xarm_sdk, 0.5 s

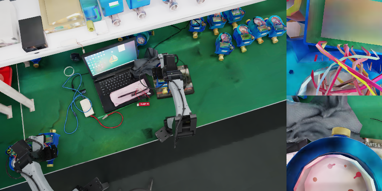R 283 -455 183, 54 -22 -81, -38 -93 0, 96. L 292 324 134, 26 -11 -96, -40 -92 0, 91. Camera -89 -34 1274, 27 -20 -94, -60 -80 0
right.set_servo_cartesian([283.5, -455.0, 182.9, -179.9, -35.4, -22.1])
right.set_gripper_position(835)
left.set_servo_cartesian([291.5, 323.5, 134.2, -180.0, -16.5, -23.4])
left.set_gripper_position(790)

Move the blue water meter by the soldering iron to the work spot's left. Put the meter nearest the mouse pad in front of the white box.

right.set_servo_cartesian([289.9, -303.8, 213.6, -179.1, -41.8, 1.1])
right.set_gripper_position(488)
left.set_servo_cartesian([299.9, 332.6, 93.1, -180.6, -17.0, -16.4])
left.set_gripper_position(433)
